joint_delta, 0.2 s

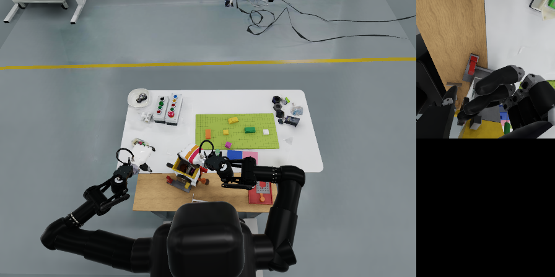R joints 83 -20 13 104 -78 15 -32, 367 83 251, -25 50 -83, 61 74 26, 41, tips -72 108 181, -80 176 201, -69 120 145, -87 120 134, -108 124 126. L joints -42 69 -39 -120 89 -21 30, 393 248 206, -2 -35 -94, 100 -6 0, 91, tips -2 116 175, -4 226 176, 17 143 132, 32 153 122, 53 161 116. Camera 17 -17 1193, 45 -1 -89, -1 -100 0

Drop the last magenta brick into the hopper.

R532486519493523533512506t500500500i500499500 L500500500500500500500503r500500500
